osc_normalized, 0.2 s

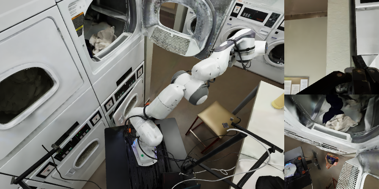R 459 -583 1515, 70 44 -56, -53 84 -1, 0. Camera -351 84 2283, 56 -11 -82, -19 -98 0

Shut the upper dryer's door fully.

[0.000, 0.000, 0.000, -0.005, -0.002, 0.006, 1.00]
